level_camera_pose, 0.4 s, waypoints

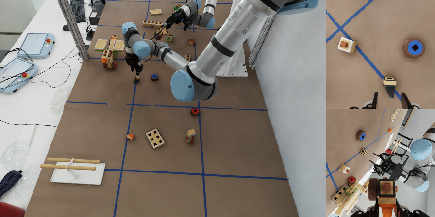R -7 773 1166, -74 16 -65, 23 -85 -47, 31. L -174 922 931, 0 100 0, 71 0 -70, 45. Camera 1007, 0 82 58, 100 0 0
R498693541426516435523415453031 L456731483500600500571500430045

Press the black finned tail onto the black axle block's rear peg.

R498693541426516435523415453000 L457733482500600500569500428046
